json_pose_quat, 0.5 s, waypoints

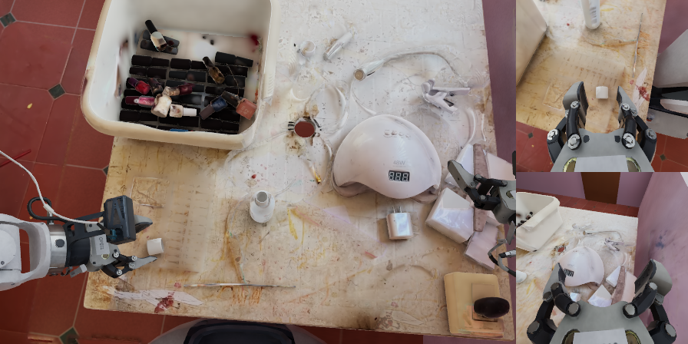R 450 -335 197, 92 27 -29, 28 -96 -1, 126. L 294 193 55, 23 -77 -60, -96 -29 0, 53. Camera 169 -5 853, 32 3 -95, 8 -100 0
{"right": {"position": [0.450, -0.335, 0.197], "rotation": [0.089, -0.795, -0.109, -0.590], "gripper": 0.126}, "left": {"position": [0.294, 0.193, 0.055], "rotation": [0.269, 0.718, -0.532, 0.359], "gripper": 0.053}}

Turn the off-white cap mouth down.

{"left": {"position": [0.294, 0.193, 0.024], "rotation": [0.270, 0.716, -0.535, 0.358], "gripper": 0.048}}
